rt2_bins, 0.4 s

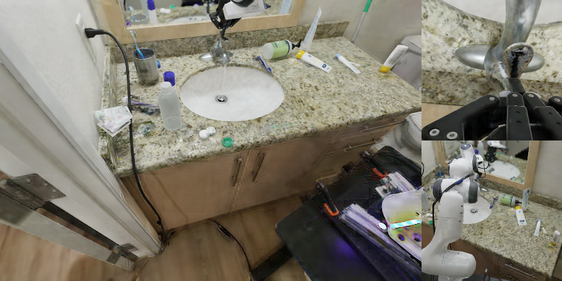R 826 92 134, 33 -6 -94, 18 98 0, 0. Camera 144 570 509, 51 -34 -79, -52 -86 3

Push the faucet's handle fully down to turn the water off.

0 127 128 120 128 129 128 255
